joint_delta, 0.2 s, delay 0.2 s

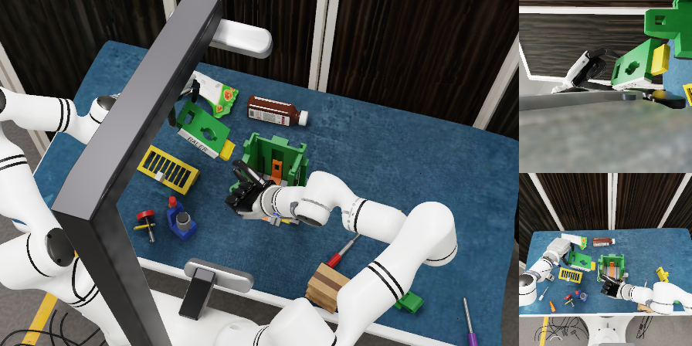R joints 64 -65 47 -115 78 39 26, 375 31 267, 67 73 13, 10 8 -99, 36, tips -14 74 140, -26 127 140, -27 81 80, -45 84 77, -63 89 72. L joints -66 -47 -32 -110 -35 39 91, 475 189 270, -12 -22 -97, 98 -19 -8, 71, tips 12 60 144, 24 145 142, 30 85 81, 49 88 78, 67 93 74. Camera -295 -242 1502, 47 16 -87, 31 -95 0

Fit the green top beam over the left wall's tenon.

R462331506539352466668499t500500500i500501500 L501501499499503504498477t500500500i500499500r500500500
